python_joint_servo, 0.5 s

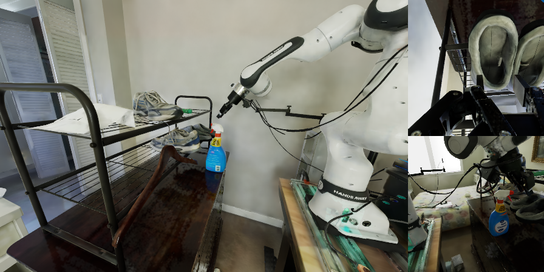R joints 18 -16 -45 -139 13 161 -37, 534 -249 296, 59 -1 -81, 4 100 2, 41. Camera 324 576 405, 34 -90 -28, -93 -36 4
arm.servo_j([0.319, -0.283, -0.788, -2.434, 0.222, 2.803, -0.646])
arm.gripper.move(0.041)

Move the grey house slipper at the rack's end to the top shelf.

arm.servo_j([0.385, -0.201, -0.873, -2.355, 0.315, 2.794, -0.731])
